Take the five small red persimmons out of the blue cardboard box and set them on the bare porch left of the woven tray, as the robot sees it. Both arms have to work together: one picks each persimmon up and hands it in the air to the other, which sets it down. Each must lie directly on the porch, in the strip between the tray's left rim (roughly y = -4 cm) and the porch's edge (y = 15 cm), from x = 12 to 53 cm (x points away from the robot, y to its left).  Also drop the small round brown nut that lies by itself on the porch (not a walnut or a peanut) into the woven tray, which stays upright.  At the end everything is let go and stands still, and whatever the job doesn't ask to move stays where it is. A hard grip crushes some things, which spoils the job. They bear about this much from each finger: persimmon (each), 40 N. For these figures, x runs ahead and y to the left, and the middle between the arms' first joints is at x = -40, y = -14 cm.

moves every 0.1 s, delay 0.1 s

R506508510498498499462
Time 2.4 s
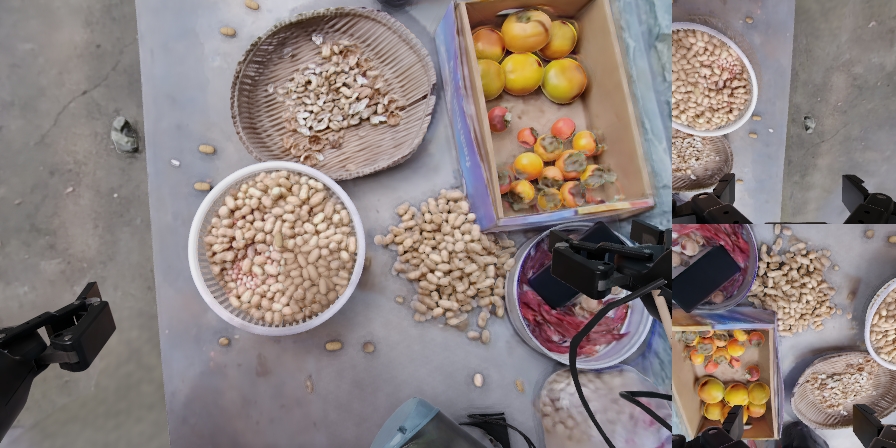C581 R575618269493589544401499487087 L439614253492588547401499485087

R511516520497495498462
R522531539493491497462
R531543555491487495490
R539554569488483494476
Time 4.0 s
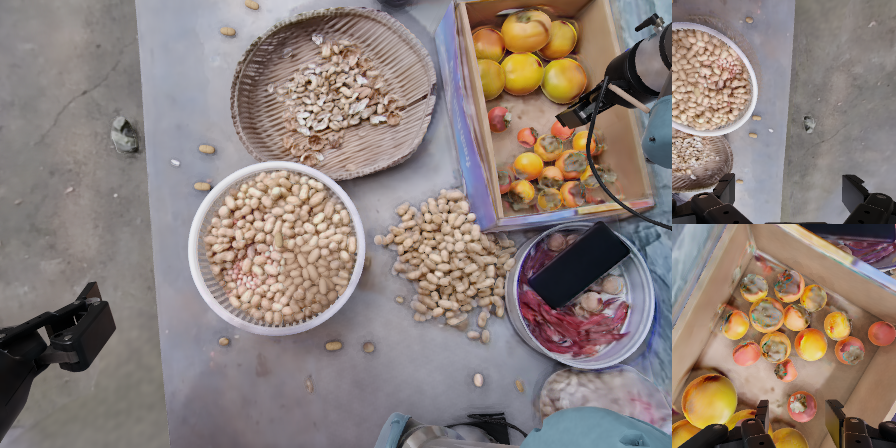C581 R608676326498600503423500437050 L439614253492588547401499485087

R505534510496494498500
R502518506498496499500
R501509503
R500504502
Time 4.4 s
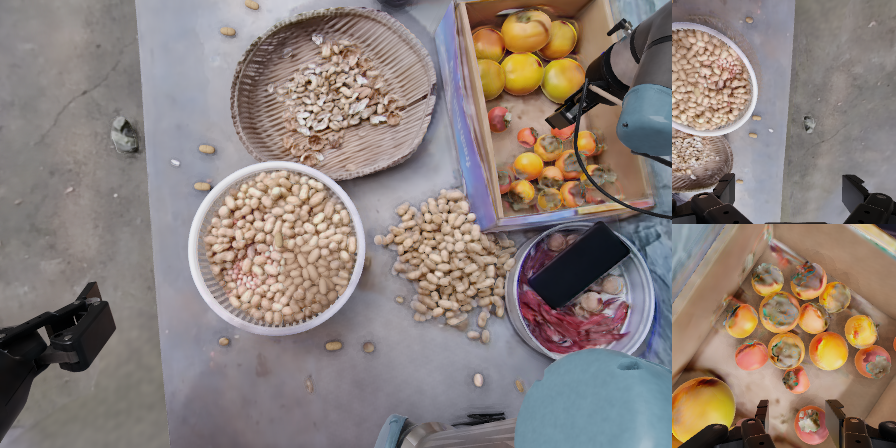C581 R609684328499600499426499433050 L439614253492588547401499485087

R500502501
hold
hold
hold
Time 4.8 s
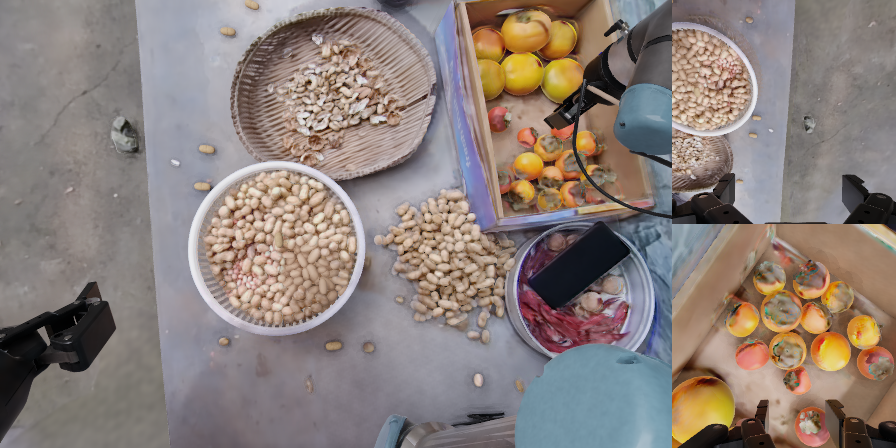C581 R609685329500600499427499432050 L439614253492588547401499485087

hold
R499510499500501500500
R498521498500502500500
R496538496500504500500
R495552494500505500500
R495561494500505500500
R496566494500504500500
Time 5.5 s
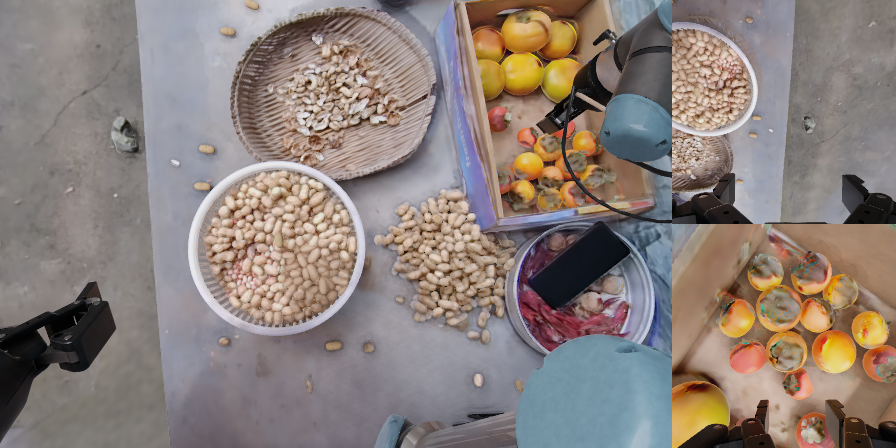C581 R608694328500600500425500434050 L439614253492588547401499485087

R497559495
R498551496
R498540497
R499531498
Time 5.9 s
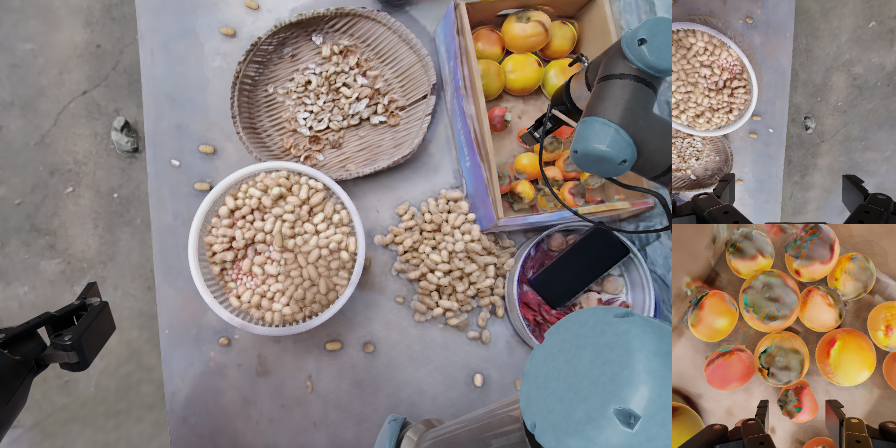C581 R608708327500600500423500436050 L439614253492588547401499485087

R499521499
R499513499
R499508499
R500504499
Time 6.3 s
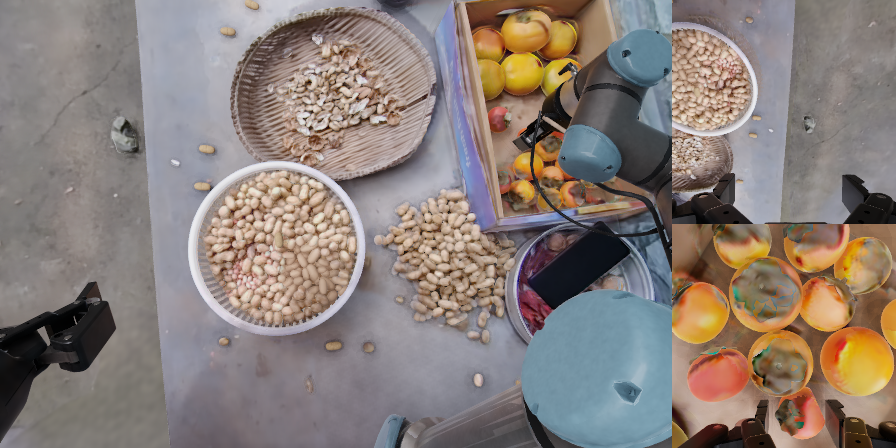C581 R608712327500600500423500436050 L439614253492588547401499485087

R500503499
R500502499
hold
hold
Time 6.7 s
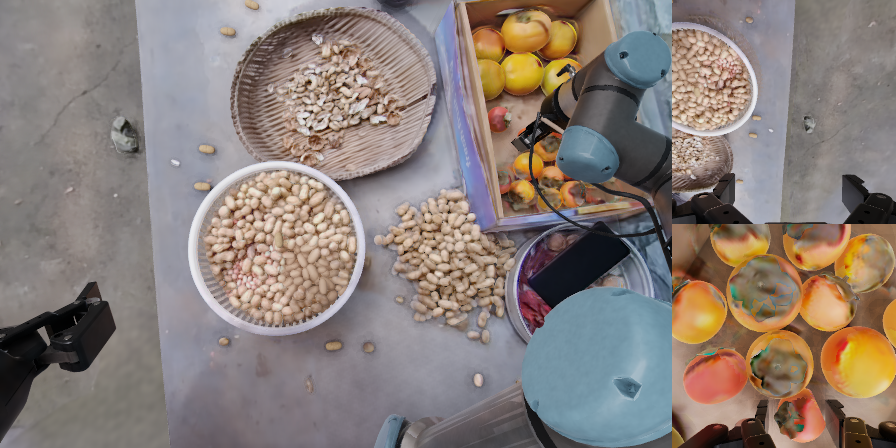C581 R608713327500600500423500436050 L439614253492588547401499485087

hold
R500499500500500500460 L505503507501504499494
R500499500500500500460 L511507514502508498494
R500499500500500500460 L522514528503516497494
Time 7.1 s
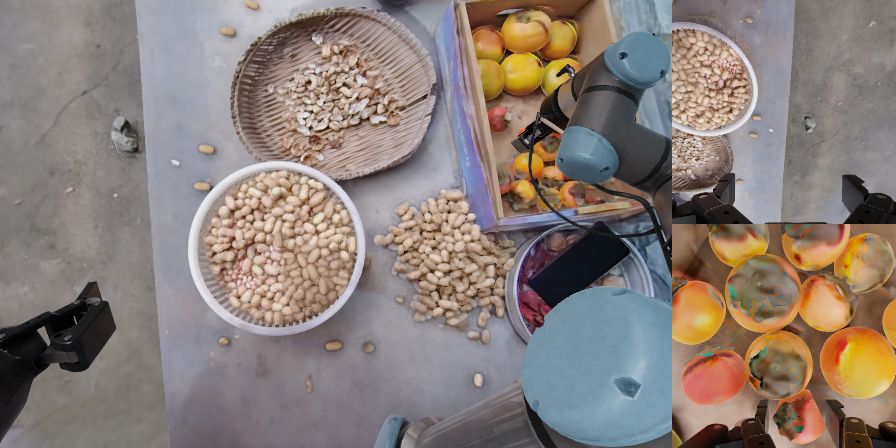C581 R608713327500600500423500436050 L440614254493588548401500486087

L530520539504523496490
R500499500500500500464 L540526551506530495500
R500499500500500500470 L546530559507535494500
R500485500500500500470 L551532564508539493500
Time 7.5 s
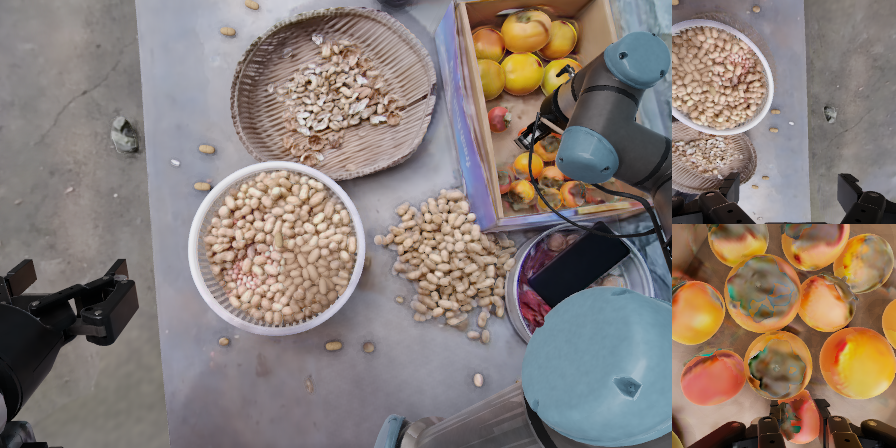C581 R607713327500600499423499436030 L448619263506586551400503506078

R500471500500500500470 L553534567508541493500
R501444501 L554534568509542492505
R501422501 L555535569509542492505
R498404501 L555535569509542492505
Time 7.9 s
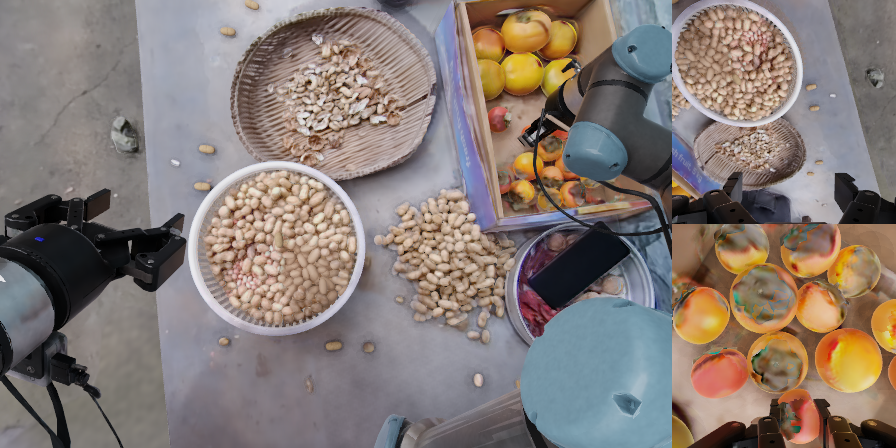C581 R608705327500600499423499436030 L461627279529582550409508540077

R496392500500501501490 L555534570509542492505
R478400501498505507490 L555534570509542492500
R460411502496508513490 L555534570509542492500
R432435504493514522490 L555535569509542492500
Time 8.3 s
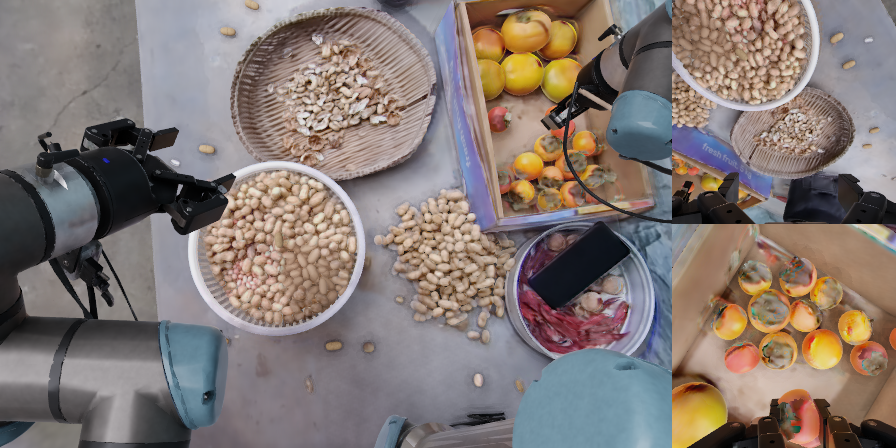C581 R605681327497600498422496438030 L474635296550576541429510570082

R410456506490519529490 L554535569509542492500
R393472507488522535490 L554535569509542492500
R382483508487525539490 L554536569509542492500
R377490509486526541490 L555536569509542492500
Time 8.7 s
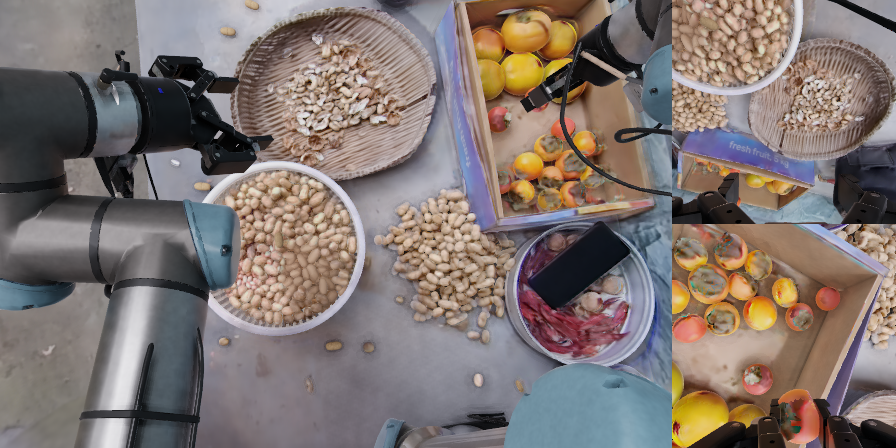C581 R584671328472596493417472452030 L487643313567570526458507590082

R375492510485526542490 L555536568508542492500
R374493510485527542490 L557538561507538492500
R374493511485527542490 L559540554506534493500
R377494510485526541490 L560542538505524495500
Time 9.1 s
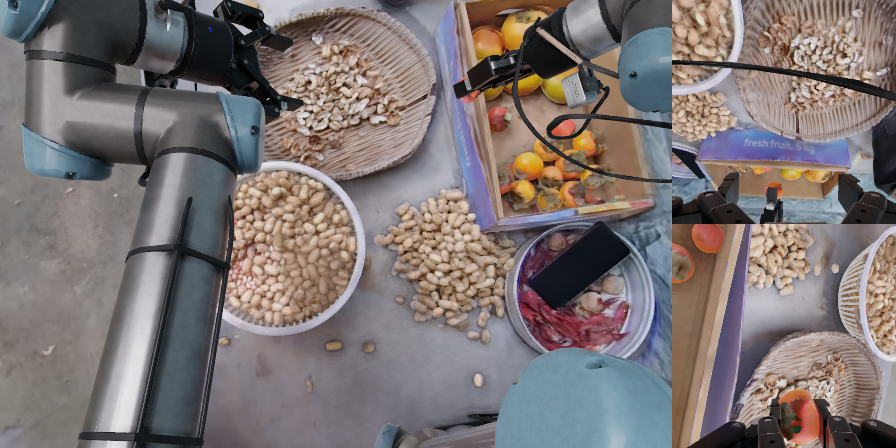C581 R554669331439579493424440475030 L500652328576564505491503600082

R381494510485525540490 L560544525503516496500
R400495508488521534490 L554540513502509498500
R417496507490517528490 L547536506501505499500
R444497504493512519490 L539530502
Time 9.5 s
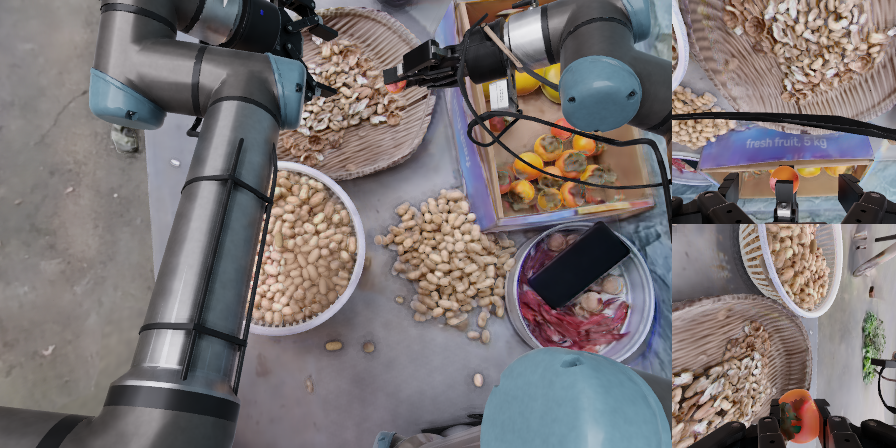C581 R527667333417556500444417496030 L514661334578562497504500600082

R465499502495507512490 L532526500
R480500501497504507490 L523519499
R490501500499502504490 L515513499
R495501500 L508508499
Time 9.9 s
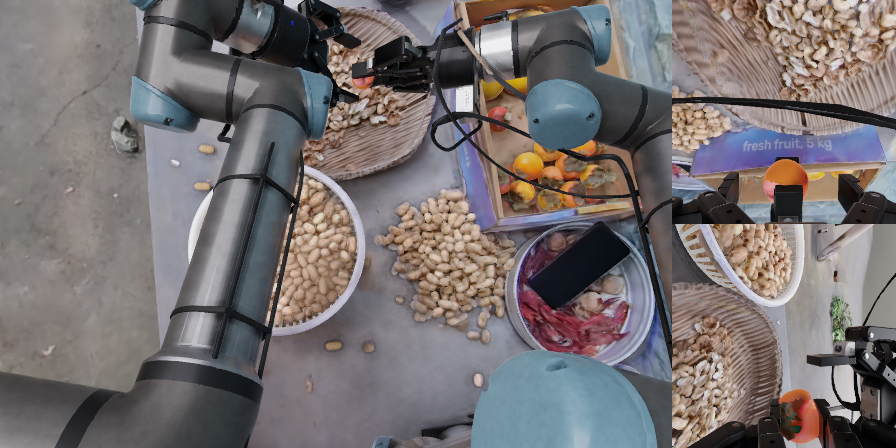C581 R519667334412548504452412502030 L521667334579562496505500600082

R497501500 L504505500
L502503500
L501502500
hold
